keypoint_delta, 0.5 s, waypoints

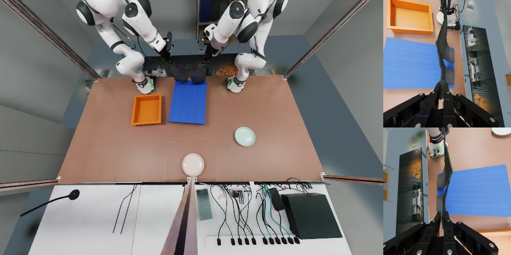R -168 589 756, 33 92 22, -7 26 -96, 12. L 79 577 730, -32 90 29, 8 -28 96, 12. Camera 1051, -2 94 34, 100 2 0

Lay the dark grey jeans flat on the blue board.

R485619310502489520503489545 L484631314509492519511491543
